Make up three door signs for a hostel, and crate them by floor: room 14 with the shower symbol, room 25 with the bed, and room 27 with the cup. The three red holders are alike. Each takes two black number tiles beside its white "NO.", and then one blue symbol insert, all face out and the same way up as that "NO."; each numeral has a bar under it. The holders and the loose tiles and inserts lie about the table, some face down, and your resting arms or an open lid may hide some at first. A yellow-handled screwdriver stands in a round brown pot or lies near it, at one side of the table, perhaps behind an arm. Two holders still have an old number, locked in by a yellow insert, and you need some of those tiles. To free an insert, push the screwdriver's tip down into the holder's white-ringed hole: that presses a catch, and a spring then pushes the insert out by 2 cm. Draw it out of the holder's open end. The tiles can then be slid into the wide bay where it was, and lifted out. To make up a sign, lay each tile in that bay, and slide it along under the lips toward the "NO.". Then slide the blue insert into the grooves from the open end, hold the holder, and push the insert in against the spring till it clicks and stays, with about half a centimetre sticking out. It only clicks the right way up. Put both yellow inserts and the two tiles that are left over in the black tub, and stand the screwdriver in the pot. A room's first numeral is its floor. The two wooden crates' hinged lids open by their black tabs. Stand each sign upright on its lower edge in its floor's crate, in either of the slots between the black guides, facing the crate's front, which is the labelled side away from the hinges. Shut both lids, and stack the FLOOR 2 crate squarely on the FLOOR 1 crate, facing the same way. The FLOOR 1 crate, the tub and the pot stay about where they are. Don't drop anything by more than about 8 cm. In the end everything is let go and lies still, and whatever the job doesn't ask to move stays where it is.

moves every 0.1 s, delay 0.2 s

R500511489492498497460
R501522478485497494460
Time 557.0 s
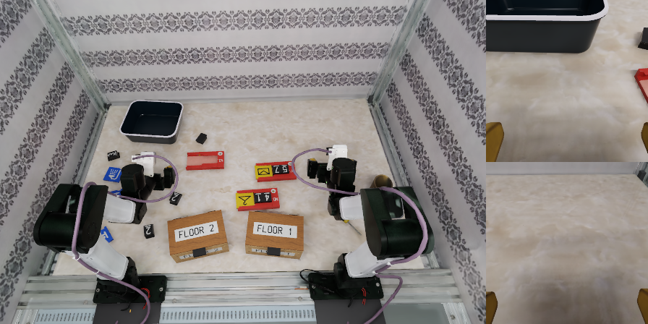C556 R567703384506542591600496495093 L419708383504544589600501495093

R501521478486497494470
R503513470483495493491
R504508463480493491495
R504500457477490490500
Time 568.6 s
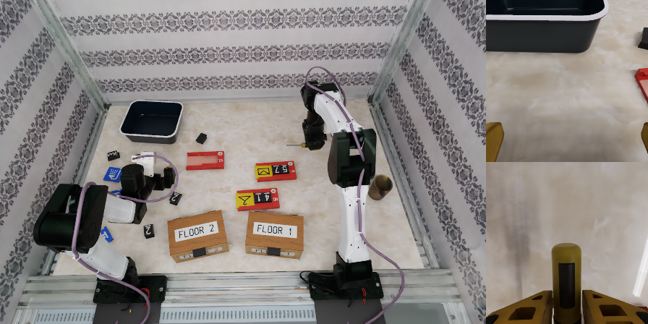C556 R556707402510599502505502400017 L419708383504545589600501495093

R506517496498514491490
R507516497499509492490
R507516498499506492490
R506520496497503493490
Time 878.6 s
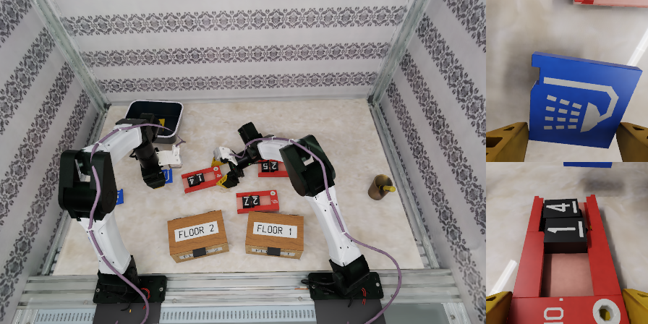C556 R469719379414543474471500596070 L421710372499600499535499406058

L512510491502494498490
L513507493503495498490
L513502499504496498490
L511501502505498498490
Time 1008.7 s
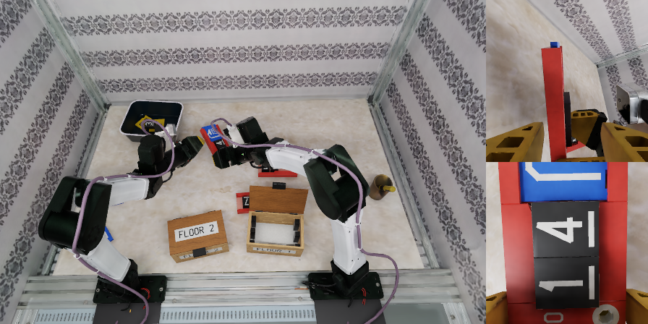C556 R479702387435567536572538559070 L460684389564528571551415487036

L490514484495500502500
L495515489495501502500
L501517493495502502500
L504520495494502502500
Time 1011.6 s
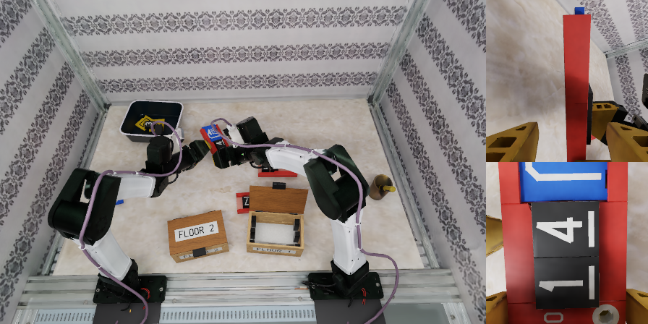C556 R479702387435567536572538559070 L466693390566534567553416491044

L505498508501498497500
L505499509501498498500
L504498508501498498500
L502496506501498498500
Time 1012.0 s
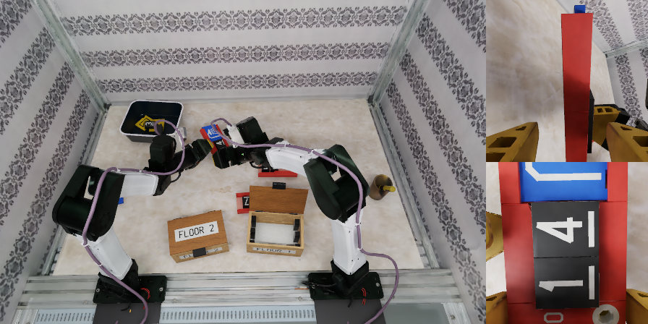C556 R479702387435567536572538559070 L468694391567534566553416490044

L499496504501497497500
L498496504501497497500
L499496503501497497500
L499497503500498498500
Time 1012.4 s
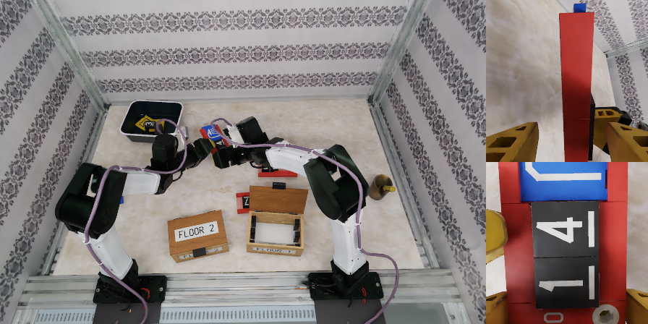C556 R479702387435567536572538559070 L469694393567534566553416490044

L499498502
hold
hold
hold
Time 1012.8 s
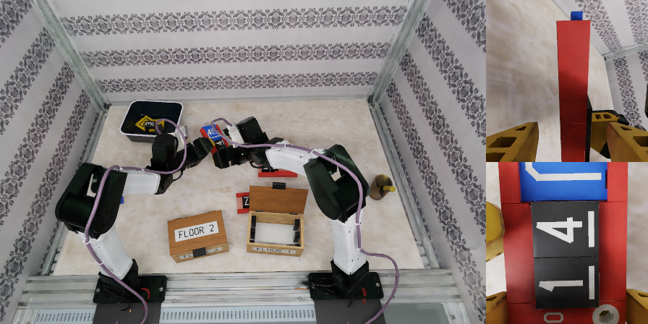C556 R479702387435567536572538559070 L469693393566533567552415491044

hold
hold
L499500500500500500464
L499500500500500500464
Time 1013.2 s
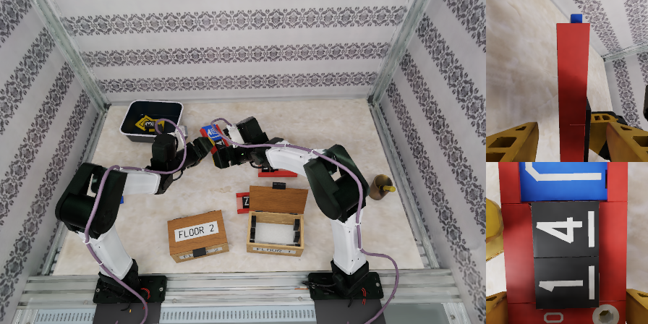C556 R479702387435567536572538559070 L469693393566533568552415491044

L499500500500500500481
L500500500500500500493
L500500500500500500493
L500500500500500500493
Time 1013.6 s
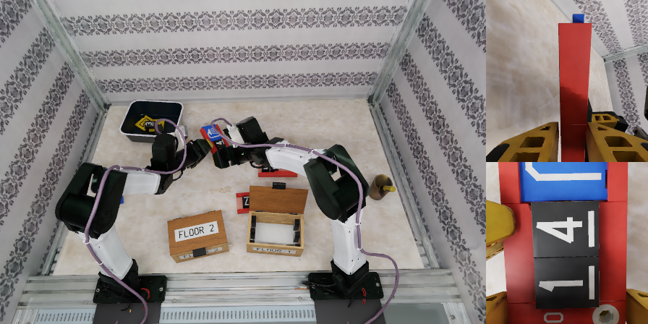C556 R479701387435567536572538559070 L468693393566533568552415491016

hold
hold
R500500500500500500522
R500500500500500500522
R501501499499500500515
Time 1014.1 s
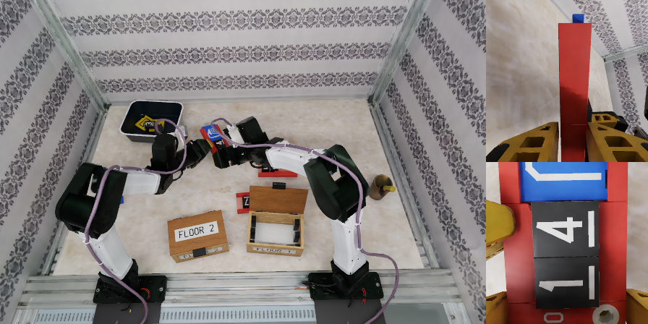C556 R478701388435567536571538559076 L468693393566533568552415491016

R503506496 L500497500
R504508495497500498500 L500496500
R504508495497501498500 L500496500
R511505491496500497500 L500496500
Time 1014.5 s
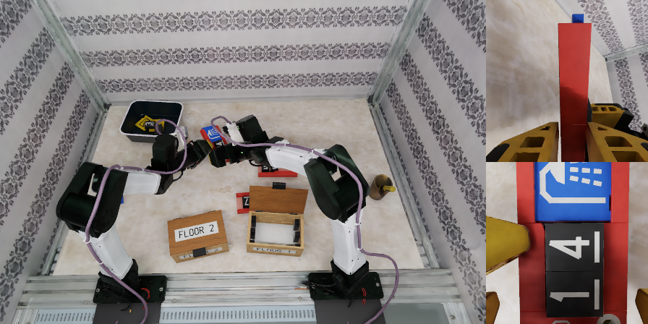C556 R477699389434565537571538560091 L468694393566534567552415492016

R519501488495500497500 L500496500
R526494482495500496500 L500496500
R530488479495500496500 L500497500
R529485480496500497500 L500497500
R523491482496499497500 L500497500
R520498485496500496500 L500497500
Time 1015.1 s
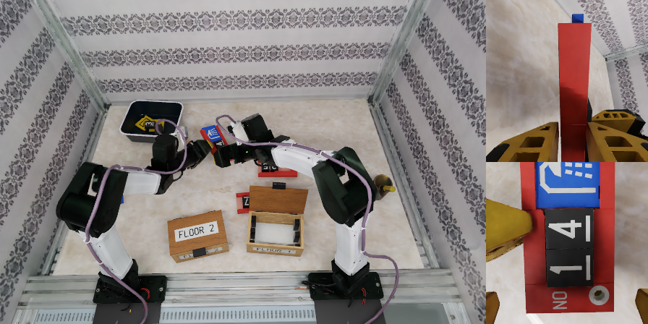C556 R482695386434566536571538559091 L468694393566534567552415492016

R518504488496500496500 L500497500
R516505489496500496500 L500497500
R511507491496500497500 L500497500
R506509492496500497500 L500497500
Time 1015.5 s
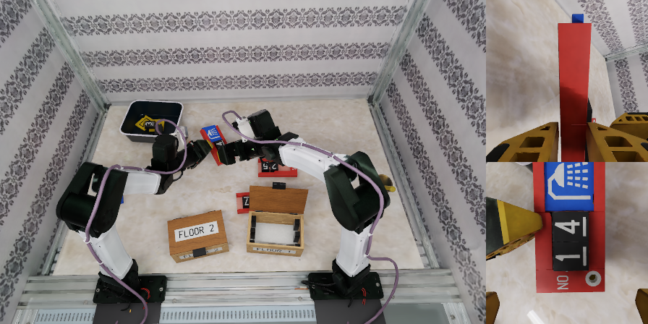C556 R486690385434566537571538559091 L468694393566534567552415492016

R502512492497499497500 L500497500
R500514493497499497500 L500497500
R498515495497499497500 L500497500
R499515495497500497500 L500497500
R499515495497500497500 L500497500
R499515495497500497500 L500498500
R499515495497500497500
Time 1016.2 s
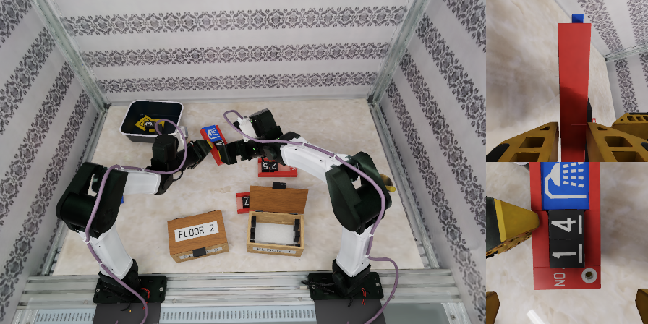C556 R487690385434566537571538559091 L468694393566534568552415492016

R500515496497500497500
R500515496497500497500
R502515497497500497500
R502513498497501498500
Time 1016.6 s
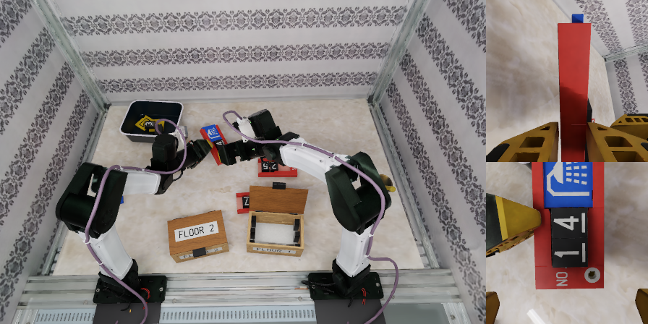C556 R486690384434566536571538559091 L468694393566533568552415492016

R503510499498501498500
R503506499
R502503500
R501502499
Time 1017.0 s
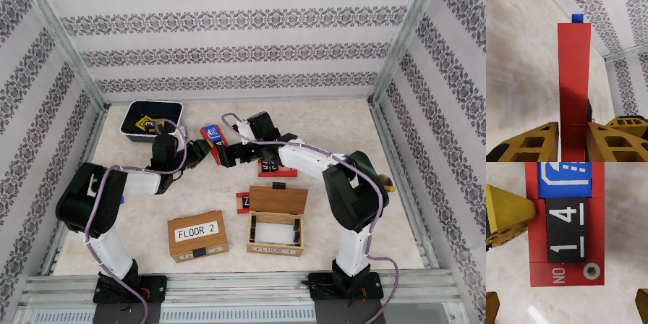C556 R486693384435568535571538559091 L468694393566533568552415492016

R501502499
hold
hold
hold
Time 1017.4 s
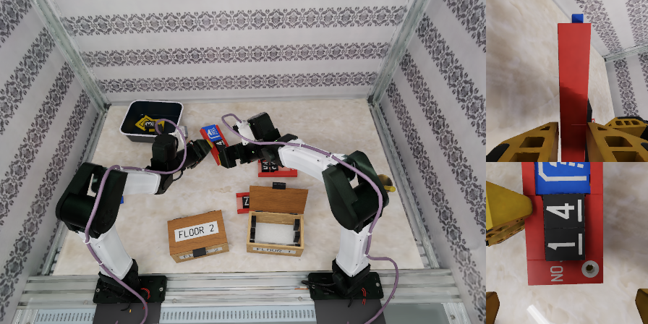C556 R487694383436568535572538558091 L468694393566533568552415492016

hold
R494502504501500501500
R488505508502500502500
R485509510
R483507512503500503500
R484500514504500504500
R485493515505500504500
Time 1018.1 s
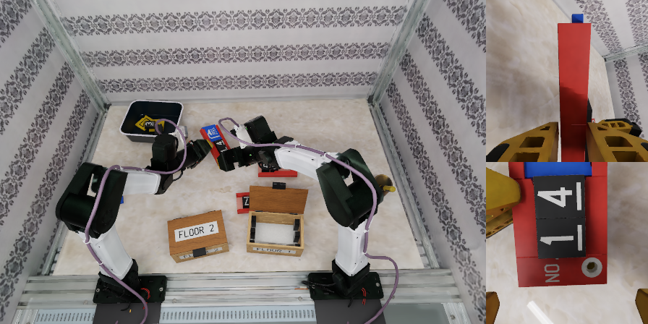C556 R485700383437570532572538558091 L468694393566533568552415492016

R487487515506500505500
R487484516506500505500
R486484516506500505500
R485487515506500504500
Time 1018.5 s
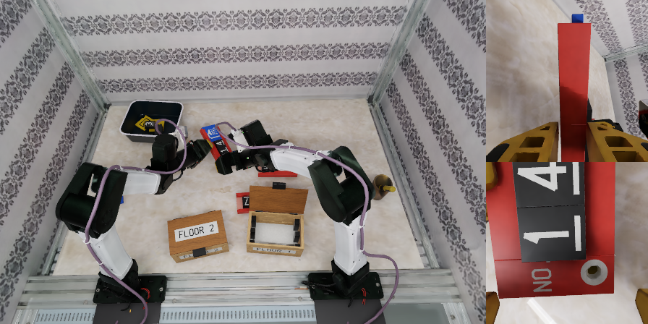C556 R483704383437572531572539557091 L468694393566533568552415492016

R485489514506500504500
R487488513505500504500
R489485514506500504500
R491482515506500505500
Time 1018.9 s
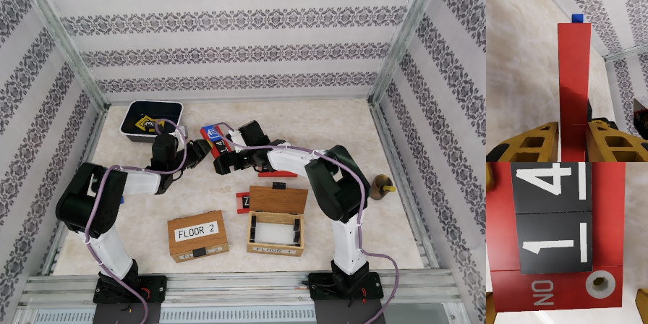C556 R481706383437572531572539557091 L468694393566533568552415491016

R491481514506500505500
R491482514506500505500
R492482514506501504500
R493484512505501504500
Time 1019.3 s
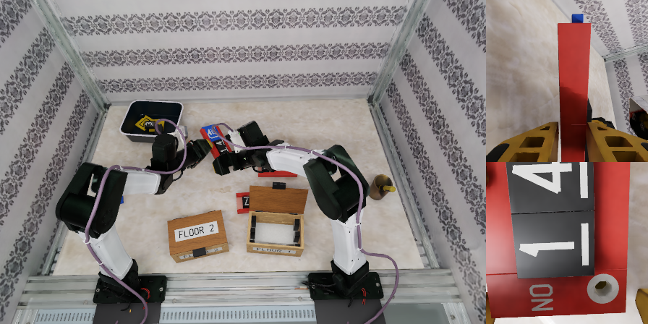C556 R480706384437571531572539558091 L468693393566533568552415491016

R496490507503500503500
R499496503
hold
hold
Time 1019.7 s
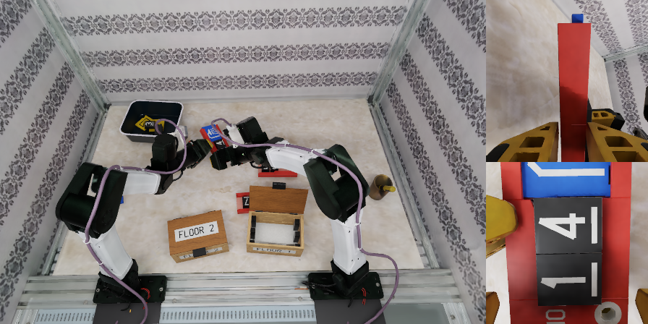C556 R478702387435567534571538559091 L468693393566533568552415491016

hold
hold
R501501500500500500469
R500501500500500500469
R500501499500500500484
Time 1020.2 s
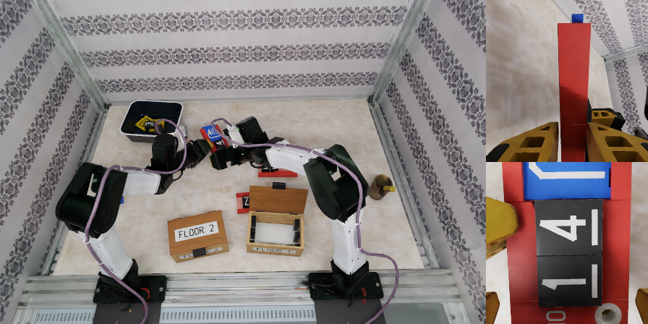C556 R478702387435567534571538559083 L468693393566533568552415491016

R500500499500500500490
R500501499500500500490
R500501499500500500490
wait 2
L500500500500500500522
L500500500500500500522
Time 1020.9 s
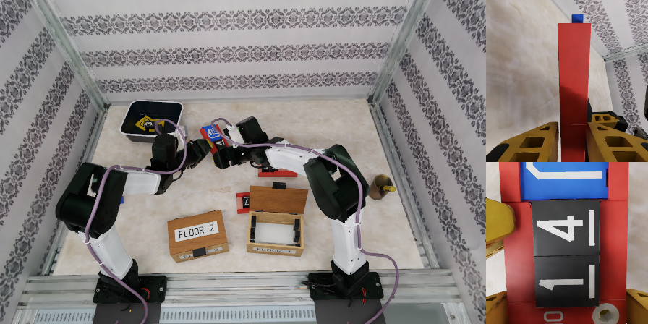C556 R479702387435567535571538559070 L468693393566533568552415491016

L500501499500500500515
L499505498
L499506498
L499507498497500501500
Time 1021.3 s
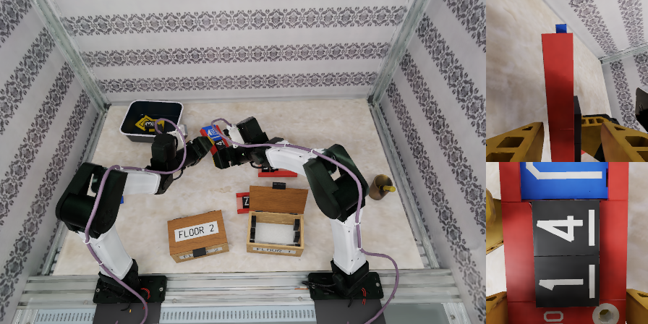C556 R479702387435568535571538559070 L469692394566531569551415489036

L493506491496501501500
R500498500 L487505485496501502500
R500497501 L480501477496501502500
R500497501 L477499475496501502500
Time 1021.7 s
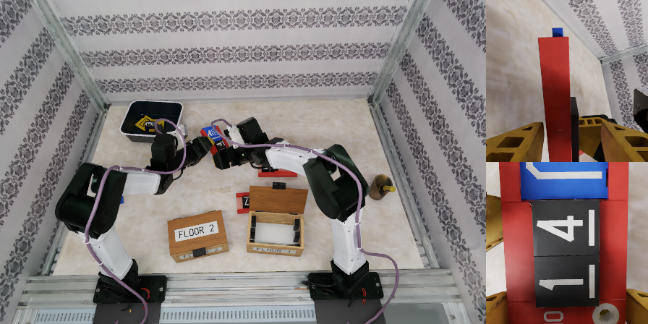C556 R479703387435568534571538559070 L468692393566531569551415489036

R499497501 L478499476496502502500
R499497501 L486504480496503502500
R499497501 L488506485497502502508
R500497501 L489508488498501502508
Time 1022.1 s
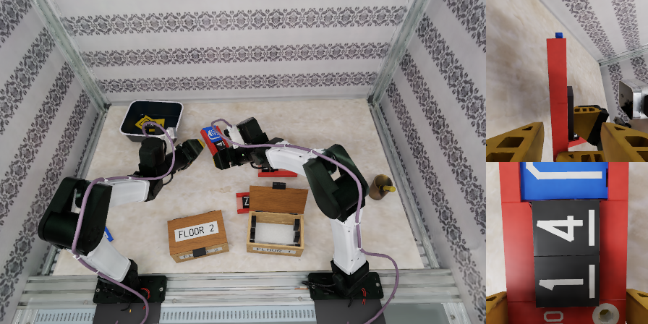C556 R479703387435568534571538559070 L461687388564530571551414490036

R500497501 L489507490498500502500
R499497501 L496507494498501502500
R499497501 L502508497498503502500
R500497501 L505511499498503502500
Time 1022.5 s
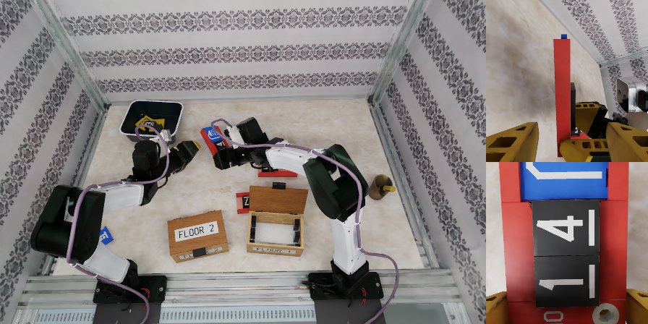C556 R479703387435568534571538559070 L458686385563530572551414491044

R499497501 L507512501498503502500
R500497501 L509513503498503502500
R500497501 L508513504498503502500
R500497500 L507510504498503502500
R500497500 L506505504500502502500
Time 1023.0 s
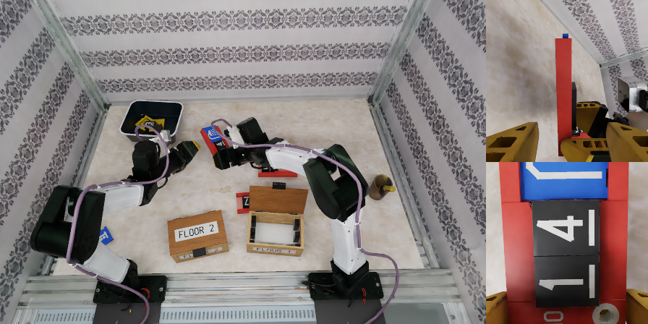C556 R479703387435568534571538559070 L458688385563531571551414492044

R500498500 L506503504
R500498500 L506503504
R500498500 L505503504
L503503504
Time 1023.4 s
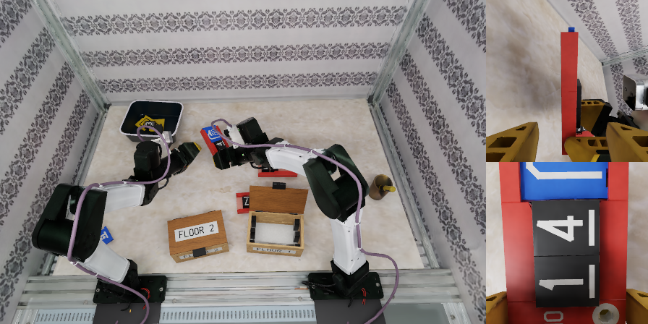C556 R479703387435568535571538559070 L459689385563532571551414493044

L502502503
L501501501
hold
hold
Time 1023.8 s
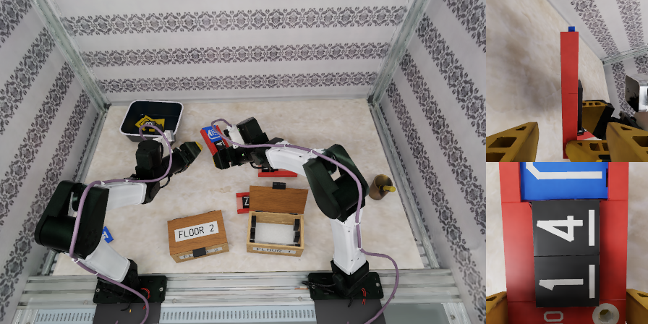C556 R479703387435568535571538559070 L460689386564532570552415492044

hold
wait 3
L505503505
L510505510499499499500
L514508513
